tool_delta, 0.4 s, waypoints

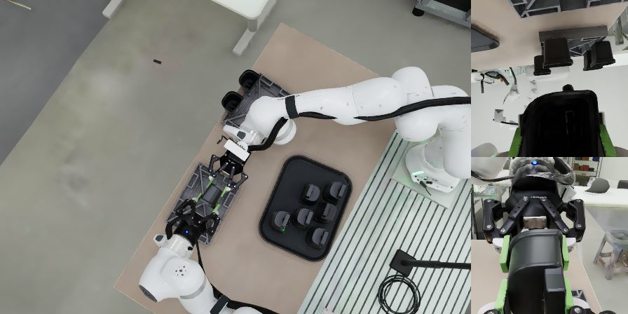R -61 1336 202, -52 12 -85, -85 -5 52, 46. L -84 1335 164, 45 42 79, -86 -5 51, 62. Camera 1528, 0 97 23, 100 0 0

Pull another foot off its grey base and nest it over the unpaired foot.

R502500501500501500459 L501500500501500500514
